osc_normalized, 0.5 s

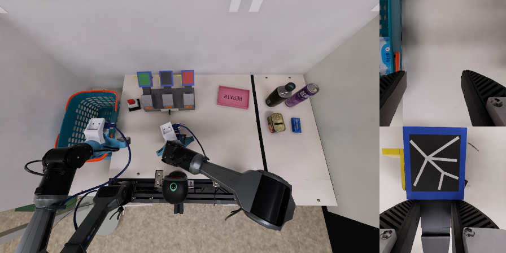R 215 39 56, 28 7 -96, 41 -91 6, 36. L 216 297 121, 38 0 -93, 0 -100 0, 68. Camera 111 -27 698, 28 1 -96, 1 -100 -1

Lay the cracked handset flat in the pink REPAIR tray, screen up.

[0.231, -0.279, 0.109, -0.076, 0.032, 0.171, 1.00, 0.000, 0.000, 0.000, 0.000, 0.000, 0.000, -0.40]
